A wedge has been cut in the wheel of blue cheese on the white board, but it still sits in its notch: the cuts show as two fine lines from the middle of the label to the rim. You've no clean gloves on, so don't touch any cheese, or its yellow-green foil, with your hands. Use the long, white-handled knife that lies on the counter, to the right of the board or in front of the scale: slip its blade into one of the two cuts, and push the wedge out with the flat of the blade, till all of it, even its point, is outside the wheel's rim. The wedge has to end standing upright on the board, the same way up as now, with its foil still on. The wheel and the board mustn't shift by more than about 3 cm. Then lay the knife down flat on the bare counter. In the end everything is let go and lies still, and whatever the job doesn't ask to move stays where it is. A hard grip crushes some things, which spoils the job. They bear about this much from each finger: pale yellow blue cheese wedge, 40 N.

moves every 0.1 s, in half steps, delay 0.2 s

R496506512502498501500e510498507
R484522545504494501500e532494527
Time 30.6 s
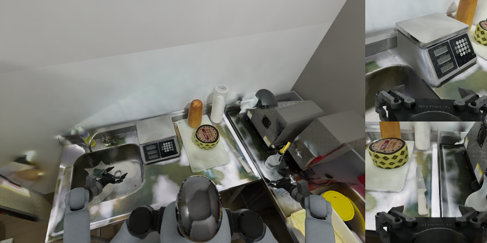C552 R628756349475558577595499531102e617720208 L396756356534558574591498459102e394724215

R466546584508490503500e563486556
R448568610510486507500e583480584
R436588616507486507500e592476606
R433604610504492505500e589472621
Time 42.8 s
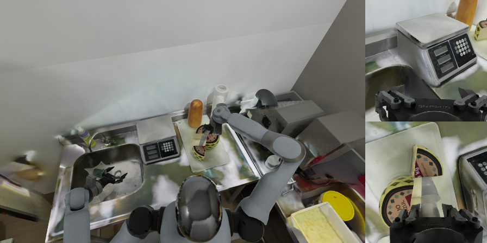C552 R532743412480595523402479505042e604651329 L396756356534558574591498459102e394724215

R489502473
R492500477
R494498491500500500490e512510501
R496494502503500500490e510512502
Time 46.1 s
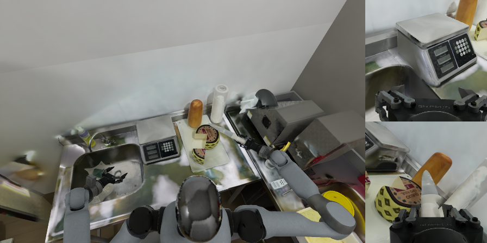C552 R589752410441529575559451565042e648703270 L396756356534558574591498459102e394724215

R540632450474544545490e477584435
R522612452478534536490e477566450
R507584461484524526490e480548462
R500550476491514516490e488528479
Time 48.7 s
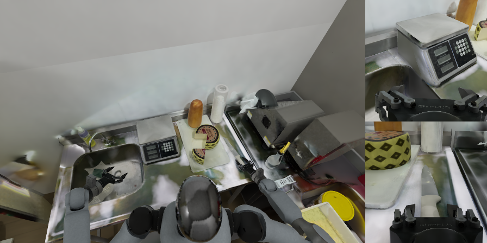C552 R603804398468538587594500535060e642733255 L396756356534558574591498459102e394724215

R500486500
R500472500
R502442494500498500511
R503424485500498500511
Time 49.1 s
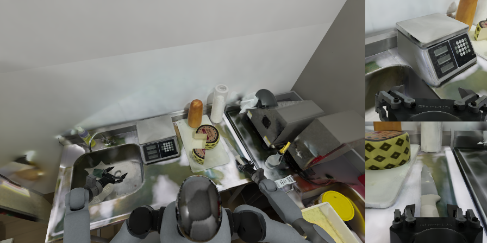C552 R603804397468539587594500534060e642732255 L396756356534558574591498459102e394724215

R506406475501498498528
R504400463500498500523
R503436475500500500515
R502472494
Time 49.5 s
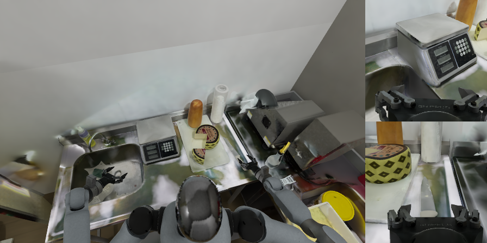C552 R605788394467539586594500535082e644720251 L396756356534558574591498459102e394724215

hold
hold
hold
hold
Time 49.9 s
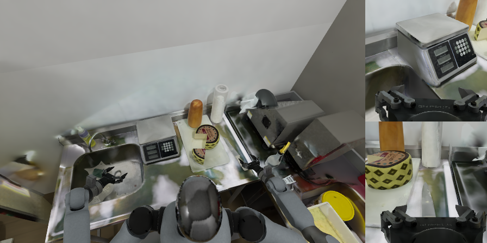C552 R605782392468539586594500535091e642721244 L396756356534558574591498459102e394724215

hold
hold
hold
hold
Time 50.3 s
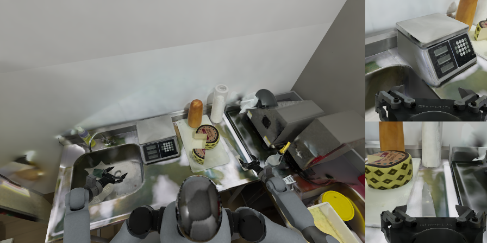C552 R605782392468539586594500535091e642721244 L396756356534558574591498459102e394724215

hold
hold
hold
hold
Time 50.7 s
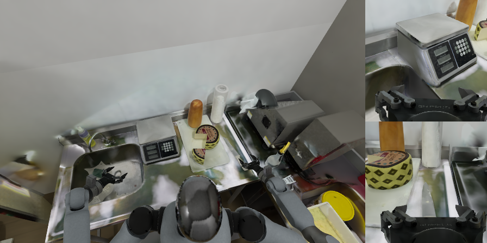C552 R605782392468539586594500535091e642721244 L396756356534558574591498459102e394724215

hold
hold
hold
hold
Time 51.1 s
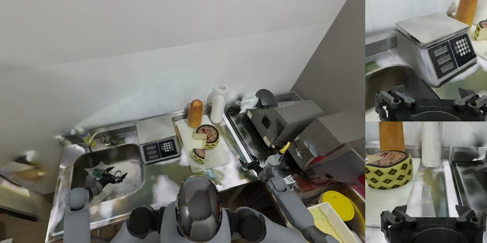C552 R605782392468539586594500535091e642721244 L396756356534558574591498459102e394724215

done
